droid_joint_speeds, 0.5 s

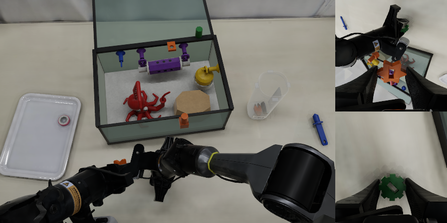R joints 58 115 -59 5 25 -24, 187 38 25, 7 24 -97, 98 -21 2, 41. L joints -66 47 -31 24 39 94, 145 112 229, 48 -48 -73, 5 85 -53, 47. Camera 3 4 852, 40 1 -92, -2 -100 -1

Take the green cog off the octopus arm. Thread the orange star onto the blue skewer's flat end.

[0.00, 0.00, 0.00, -0.02, 0.01, 0.03, 0.41, 0.00, 0.00, 0.00, 0.00, 0.00, 0.00, 0.98]
